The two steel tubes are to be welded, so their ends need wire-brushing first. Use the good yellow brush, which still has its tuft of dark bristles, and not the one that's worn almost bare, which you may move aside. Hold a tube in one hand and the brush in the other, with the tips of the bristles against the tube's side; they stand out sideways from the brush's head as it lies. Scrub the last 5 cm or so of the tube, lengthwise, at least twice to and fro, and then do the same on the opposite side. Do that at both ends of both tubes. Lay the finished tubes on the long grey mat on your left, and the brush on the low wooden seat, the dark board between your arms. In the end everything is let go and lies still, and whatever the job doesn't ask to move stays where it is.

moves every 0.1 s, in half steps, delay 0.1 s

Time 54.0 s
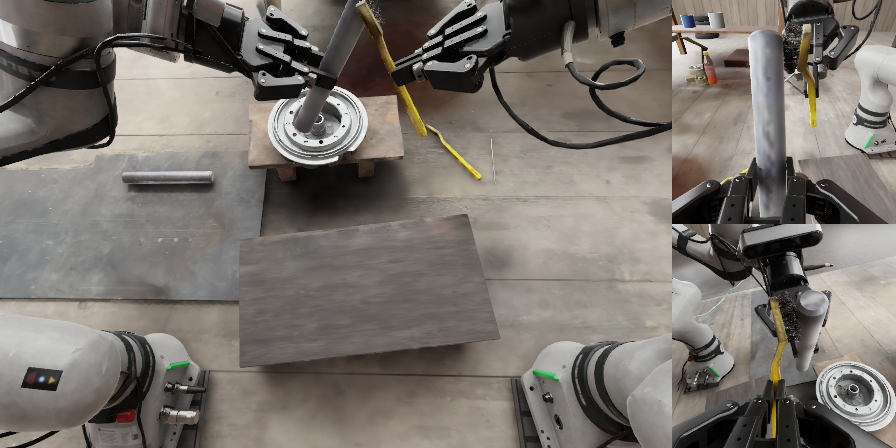C567 R513584331416554507519517597008e611527217 L495594343591542496496500400029e405522236

R477544504
R485530505
R499500506
R508484505
R517462506
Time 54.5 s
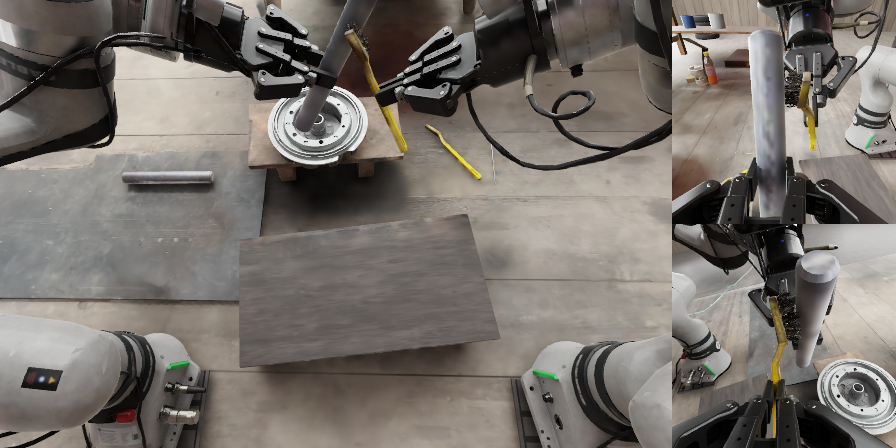C567 R510591331416554507519516597008e610526220 L495593343591542497496500400029e405522236

R526448505
R524454504
R518468504
R508488497
R505496492
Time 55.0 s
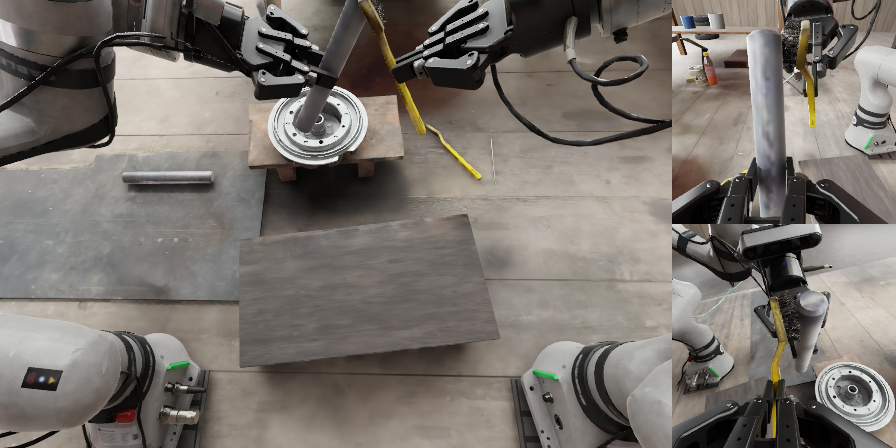C567 R514582331416554507519516597008e612528216 L495593343591542496496500400029e405522236

R503500488
R501502488 L500498504
R499500494 L500498504
L500498504
hold
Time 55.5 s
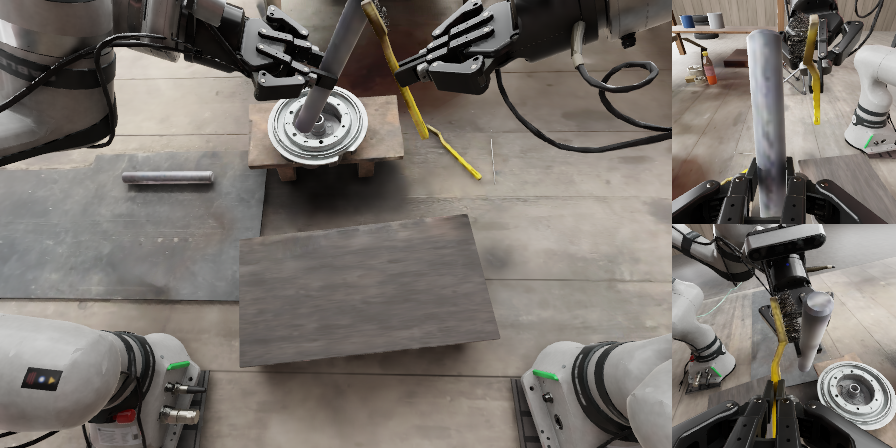C567 R514582329416554508519516597008e613529214 L495594343591542496496500400029e405522236

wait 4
R492520495
R487542491500500498493
R476576483500498496493
R470590481498498496493
R461610486498498496493
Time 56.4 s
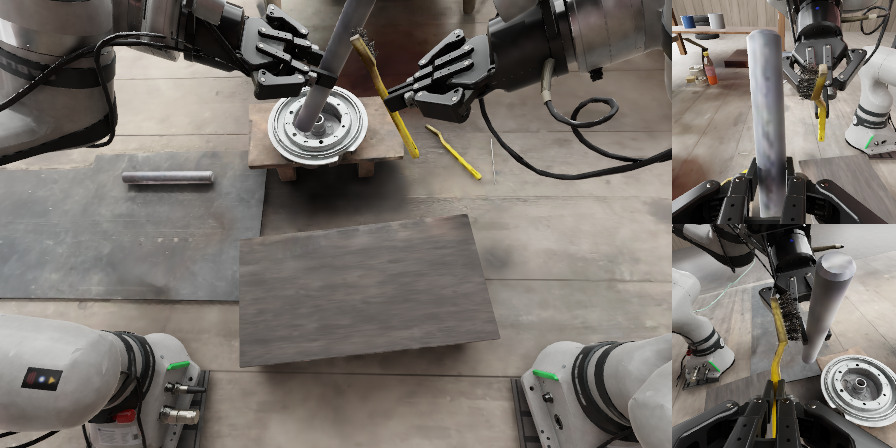C567 R510595326417556506519517597008e611527218 L495593343591542496496500400029e405522236

R455616491498498496493
R451600503498498496493
R455580511500498496493
R462544522
R463530524
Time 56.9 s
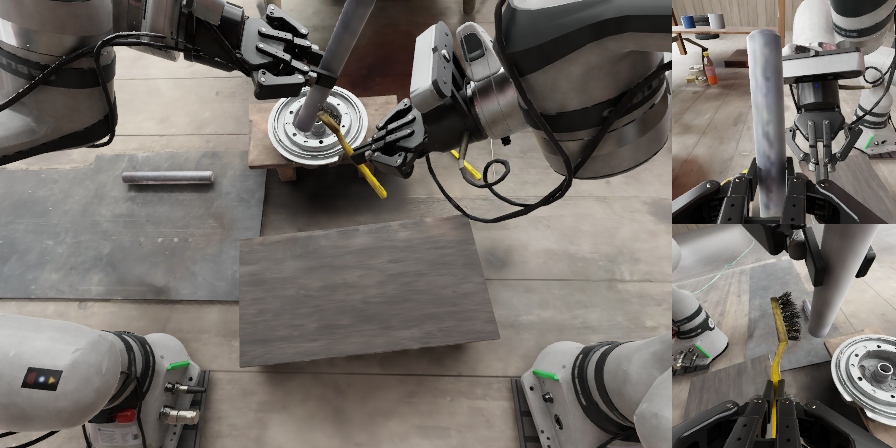C567 R500618326420559504518518597008e604522233 L495593343591542496496500400029e405522236

R473514523
R480512518
R491504513
R493500513
R491508511
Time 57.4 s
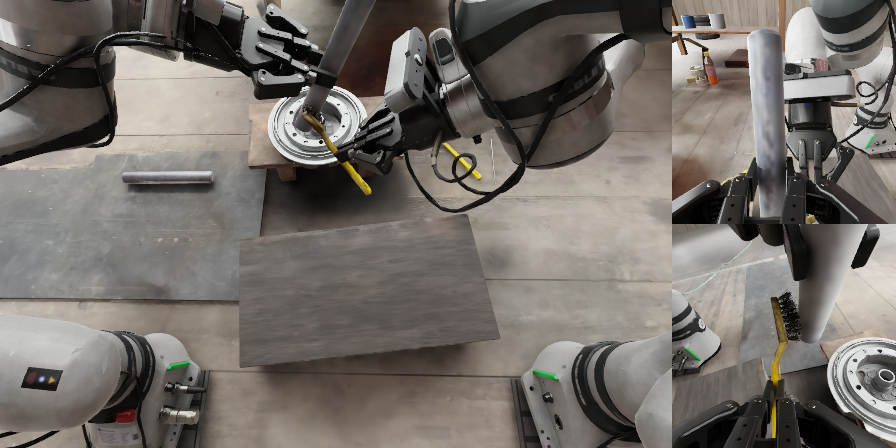C567 R495622330420559504518517597008e598520242 L495593343591542497496500400029e405522237

R489520509 L502500496
R483538506 L502500496
R477548506
R479540508
R483528508
